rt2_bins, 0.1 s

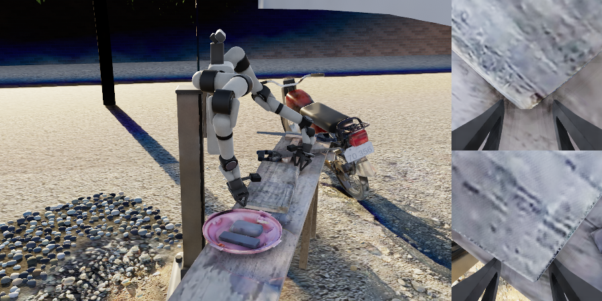R 140 -265 26, 28 21 -94, 30 -95 -12, 45. L 453 134 25, -32 -14 -94, -44 90 2, 46. Base. Camera 73 -1857 845, 0 94 -34, 100 0 0

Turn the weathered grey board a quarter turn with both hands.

0 129 128 129 129 127 127 84 128 128 128 127 128 128 74 128 128 128
